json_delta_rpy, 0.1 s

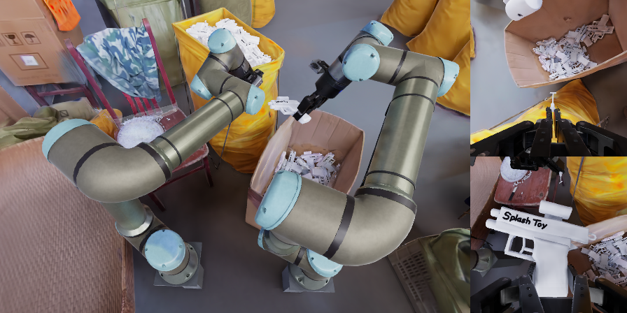R 411 -187 806, -4 44 -90, 65 -68 -36, 47. L 568 -35 760, 29 -38 -88, -60 64 -48, 5. Camera -189 7 1419, 57 3 -82, 4 -100 -2

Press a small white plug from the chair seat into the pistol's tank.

{"right": {"grip": 0.09}, "left": {"position": {"x": -4.6, "y": -6.0, "z": 5.5}, "rotation": {"roll": -0.3, "pitch": -0.6, "yaw": -1.2}, "grip": 0.00}}
